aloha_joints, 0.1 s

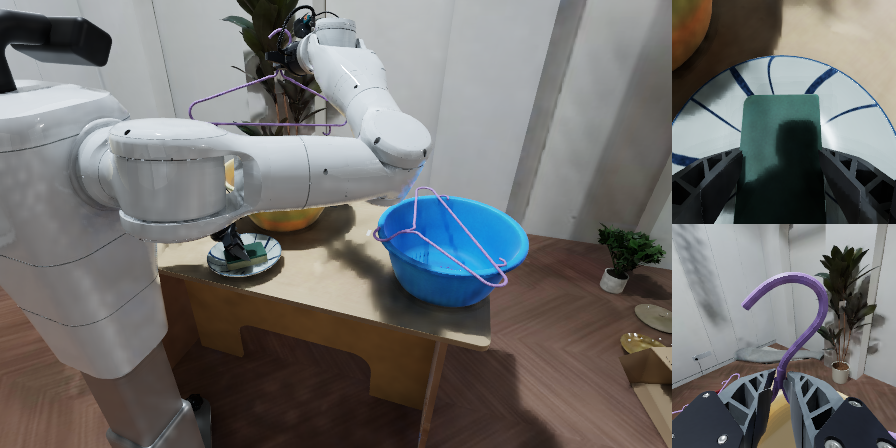R joints -10 -46 30 -89 90 36 10, 580 -8 498, 54 81 -21, 80 -58 -17, 14. L joints 17 -45 18 -108 -93 32 29, 399 43 35, 34 -33 -88, -70 -71 0, 58. Camera -286 -516 637, 79 33 -51, 38 -92 0
[0.296, -0.792, 0.313, -1.881, -1.631, 0.558, 0.501, 0.73, -0.171, -0.802, 0.530, -1.561, 1.562, 0.624, 0.179, 0.17]

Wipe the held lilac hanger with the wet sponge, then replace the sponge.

[0.298, -0.791, 0.313, -1.881, -1.629, 0.557, 0.500, 0.22, -0.185, -0.688, 0.540, -1.631, 1.483, 0.549, 0.299, 0.00]
